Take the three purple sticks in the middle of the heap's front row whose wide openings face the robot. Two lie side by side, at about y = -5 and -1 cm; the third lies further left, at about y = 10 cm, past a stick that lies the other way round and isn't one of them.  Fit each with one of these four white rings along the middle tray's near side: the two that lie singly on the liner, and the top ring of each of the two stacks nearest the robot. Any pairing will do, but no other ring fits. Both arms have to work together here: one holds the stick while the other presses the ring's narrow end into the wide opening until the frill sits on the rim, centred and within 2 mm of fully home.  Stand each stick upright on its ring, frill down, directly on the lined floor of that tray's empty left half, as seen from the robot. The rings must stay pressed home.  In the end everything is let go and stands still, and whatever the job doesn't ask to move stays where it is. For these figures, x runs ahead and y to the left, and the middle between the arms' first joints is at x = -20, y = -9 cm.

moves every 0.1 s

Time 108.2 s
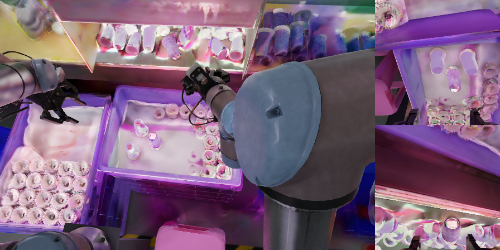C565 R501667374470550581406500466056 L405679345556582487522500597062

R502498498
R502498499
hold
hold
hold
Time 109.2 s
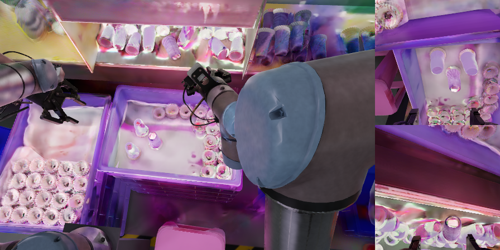C565 R501666374471549582406500466056 L405679345556582487522500597062

hold
hold
hold
hold
hold
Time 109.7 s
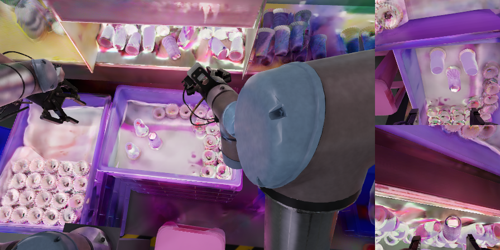C565 R501666374471550582406500466056 L405679345556582487522500597062

done
